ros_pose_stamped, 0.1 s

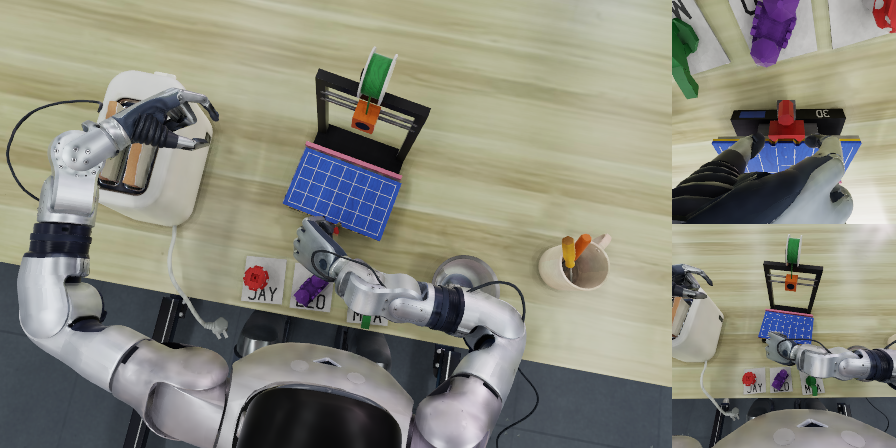R 225 41 102, 36 -9 -93, 20 98 -2, 36, tips -2 71 136, -1 121 133, -11 81 86, -26 81 86, -39 85 77. L 328 223 244, -7 -88 -48, 100 -8 -1, 31, tips 2 75 134, 1 120 134, 12 82 88, 27 82 88, 40 86 80. Camera 132 14 819, 17 1 -98, 19 -98 2
right_pose: {position: {x: 0.2248, y: 0.0407, z: 0.1022}, orientation: {x: 0.099, y: 0.977, z: -0.029, w: 0.188}}
right_gripper: {position: 0.0357}
right_thumb: {thumb_x: -0.0022, thumb_y: 0.0708, thumb_z: 0.1356}
right_index: {index_x: -0.0009, index_y: 0.1205, index_z: 0.1334}
right_middle: {middle_x: -0.0114, middle_y: 0.0806, middle_z: 0.0863}
right_ring: {ring_x: -0.0264, ring_y: 0.0814, ring_z: 0.0858}
right_little: {little_x: -0.0393, little_y: 0.0848, little_z: 0.0767}
left_pose: {position: {x: 0.3282, y: 0.2229, z: 0.2443}, orientation: {x: 0.630, y: 0.585, z: -0.377, w: 0.345}}
left_gripper: {position: 0.0311}
left_thumb: {thumb_x: 0.0019, thumb_y: 0.0746, thumb_z: 0.1341}
left_index: {index_x: 0.0008, index_y: 0.1203, index_z: 0.1344}
left_middle: {middle_x: 0.0117, middle_y: 0.0818, middle_z: 0.0881}
left_ring: {ring_x: 0.0268, ring_y: 0.0820, ring_z: 0.0882}
left_little: {little_x: 0.0401, little_y: 0.0859, little_z: 0.0795}

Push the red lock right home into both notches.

right_pose: {position: {x: 0.2247, y: 0.0429, z: 0.0953}, orientation: {x: 0.098, y: 0.977, z: -0.025, w: 0.190}}
right_gripper: {position: 0.0337}
left_pose: {position: {x: 0.3283, y: 0.2229, z: 0.2442}, orientation: {x: 0.630, y: 0.585, z: -0.377, w: 0.345}}
left_gripper: {position: 0.0331}
left_thumb: {thumb_x: 0.0021, thumb_y: 0.0754, thumb_z: 0.1339}
left_index: {index_x: 0.0010, index_y: 0.1195, index_z: 0.1343}
